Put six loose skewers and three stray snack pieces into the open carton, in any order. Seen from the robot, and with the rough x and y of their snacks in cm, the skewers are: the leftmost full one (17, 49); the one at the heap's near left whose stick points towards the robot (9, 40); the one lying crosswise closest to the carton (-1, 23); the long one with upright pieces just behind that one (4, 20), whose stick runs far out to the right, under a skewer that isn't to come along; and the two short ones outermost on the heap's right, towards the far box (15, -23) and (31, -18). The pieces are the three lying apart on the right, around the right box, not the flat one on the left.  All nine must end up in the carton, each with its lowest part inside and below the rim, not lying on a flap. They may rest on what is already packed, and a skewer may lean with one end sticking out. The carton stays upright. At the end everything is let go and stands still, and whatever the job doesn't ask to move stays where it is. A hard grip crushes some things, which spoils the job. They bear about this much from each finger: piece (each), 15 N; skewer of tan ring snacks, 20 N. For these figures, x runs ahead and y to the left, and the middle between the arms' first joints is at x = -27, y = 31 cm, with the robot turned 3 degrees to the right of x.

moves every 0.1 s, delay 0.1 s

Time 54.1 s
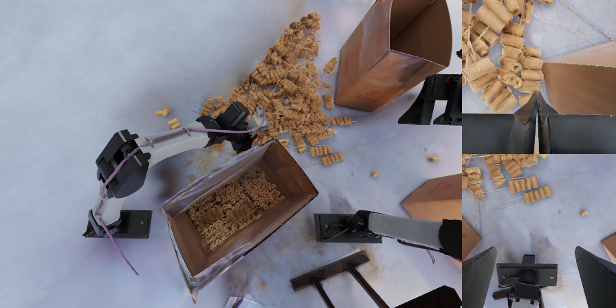C573 R611608307499589545600502499087 L514679309570571500530470409000

L494514494498501503500
L494513494498501503500
L494513494498501503500
L494513494498501503500
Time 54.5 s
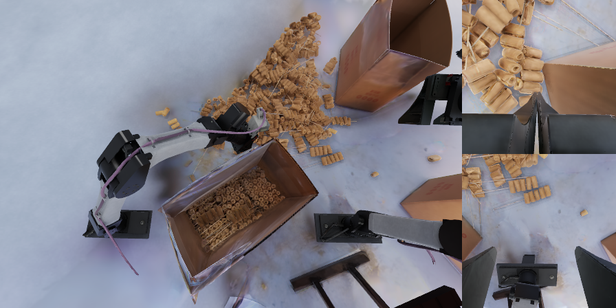C573 R611608307499589545600502499087 L514680309570571500530471409000

L495511494498501502500
L496508496
L498504498
hold
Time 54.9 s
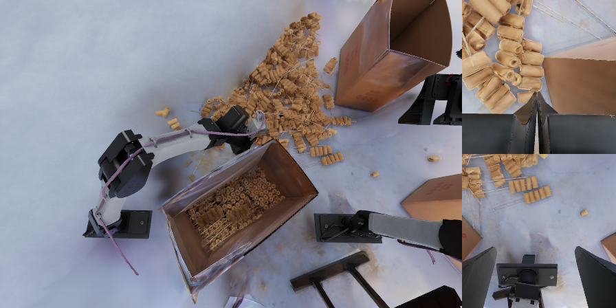C573 R611608307499589545600502499087 L513683308568573498530470410000

hold
hold
L506513499500502499500
L512526498500503499500
L512531496499503500500
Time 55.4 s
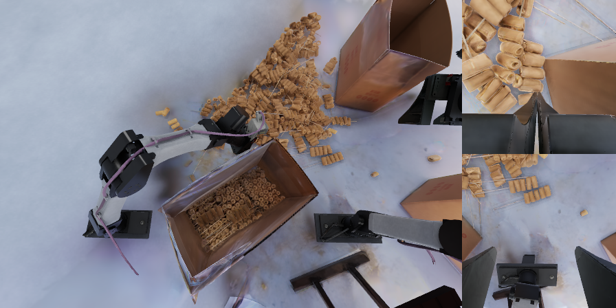C573 R611608307499589545600502499087 L513685308569573499530470409000

L513529496500503500500
L517520501501502497500
L519511505502501496500
L517508505502501496500
